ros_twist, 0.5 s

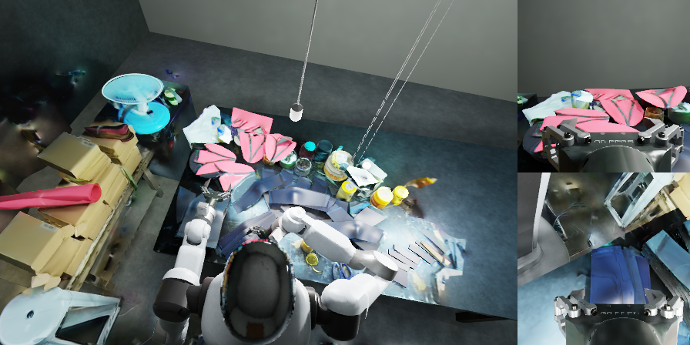R 290 50 92, -12 58 -81, 60 69 40, 93. L 548 226 200, 96 -14 -24, -15 -99 -2, 102. Camera -81 1 1346, 52 4 -86, 9 -100 1

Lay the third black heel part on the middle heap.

right_twist: {linear: {x: -0.015, y: 0.017, z: -0.022}, angular: {x: 0.01, y: 0.00, z: 0.05}}
right_gripper: {position: 0.093}
left_twist: {linear: {x: 0.000, y: 0.000, z: 0.000}, angular: {x: 0.00, y: 0.00, z: 0.00}}
left_gripper: {position: 0.102}
